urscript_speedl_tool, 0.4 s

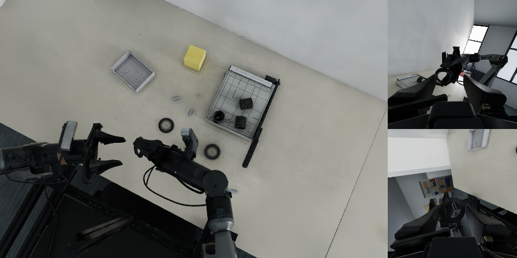R -131 813 109, -83 33 44, 22 94 -28, 55. L -195 798 98, 99 -16 2, -3 -29 -96, 58. Camera 1101, 0 98 19, 100 0 0

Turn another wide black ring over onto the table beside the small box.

speedl(in_tool([-0.018, -0.022, -0.001, 0.07, -0.04, 0.07]), a=5) # right
rq_move(148) # right
speedl(in_tool([0.000, 0.001, 0.000, 0.00, 0.00, 0.00]), a=5) # left
rq_move(109) # left
